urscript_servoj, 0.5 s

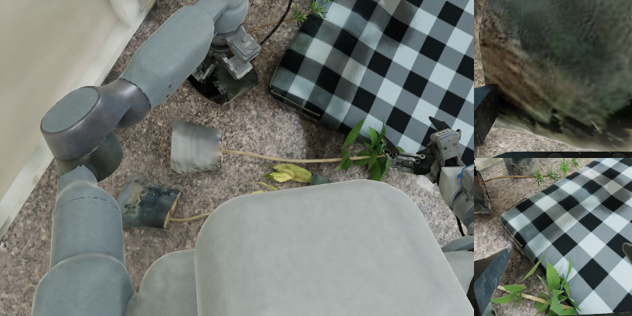R joints -122 50 42 115 34 -1 -7, 294 -323 228, 79 23 -57, 26 -97 -3, 101. L joints 10 -83 46 -48 38 -11 75, 508 27 105, -4 5 -100, -58 82 6, 97. Camera 63 49 1371, 18 -3 -98, -14 -99 0
servoj([-2.1275, 0.8746, 0.7376, 2.0039, 0.5854, -0.0185, -0.1209]) # right
rq_move(0) # right
servoj([0.1714, -1.4464, 0.8029, -0.8435, 0.6592, -0.1991, 1.3155]) # left
rq_move(10) # left

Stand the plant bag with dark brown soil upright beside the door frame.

servoj([0.0841, -1.4044, 0.8650, -0.9555, 0.5504, -0.1429, 1.3586]) # left
rq_move(66) # left
